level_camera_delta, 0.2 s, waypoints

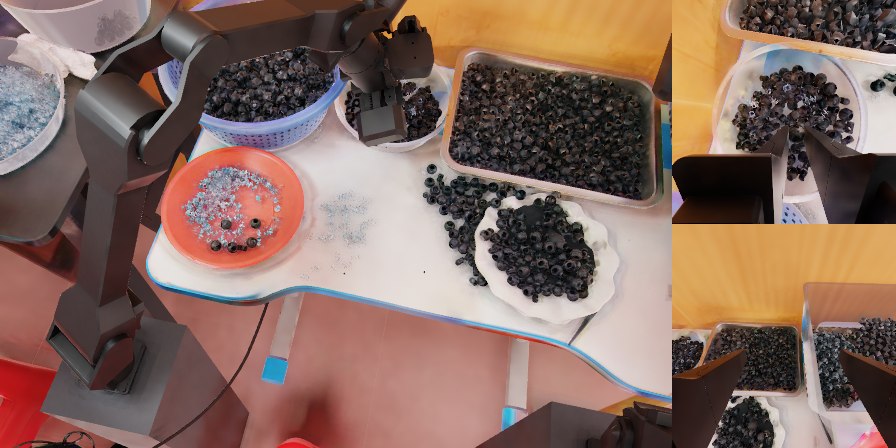R 397 414 400, 18 61 77, 98 -2 -21, 86. L 80 635 560, 38 88 29, 11 27 -96, 11. Camera 712, 0 88 48, 100 0 0

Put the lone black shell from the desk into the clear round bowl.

R500500500 L502509506500506510489
